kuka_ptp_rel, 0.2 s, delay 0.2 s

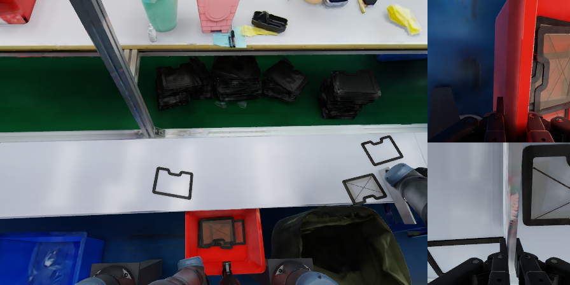R joints -135 -112 -117 -26 110 126, 382 -739 61, 41 9 -91, -19 98 1, 8. L joints -170 -122 -141 -4 115 -173, 50 -81 -84, 42 3 -91, 90 6 42, 15. Camera 146 5 941, 38 -5 -92, -2 -100 4

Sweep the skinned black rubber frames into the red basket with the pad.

R: PTP_REL {A1 0.53, A2 0.30, A3 -1.13, A4 1.45, A5 -0.42, A6 1.74}
R: GRIP(0.0)
L: GRIP(0.0)
